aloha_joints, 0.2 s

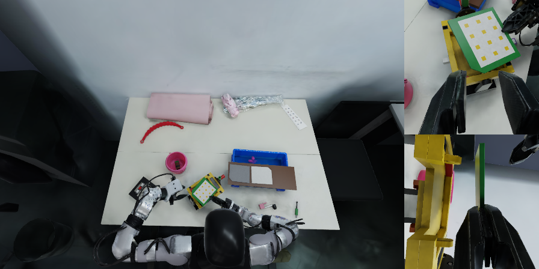R joints -41 -56 85 -21 -55 16 -30, 211 25 142, 43 90 3, -16 4 99, 4. L joints 16 89 29 -28 -63 28 -52, 220 149 212, 27 -72 -63, -93 -38 3, 32. Camera 15 51 1146, 47 3 -88, 4 -100 -1
[0.282, 1.555, 0.509, -0.494, -1.095, 0.493, -0.903, 0.40, -0.722, -0.984, 1.478, -0.363, -0.958, 0.271, -0.523, 0.05]

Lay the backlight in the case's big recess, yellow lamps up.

[0.289, 1.549, 0.524, -0.502, -1.073, 0.499, -0.895, 0.40, -0.663, -0.924, 1.474, -0.395, -0.942, 0.367, -0.472, 0.00]
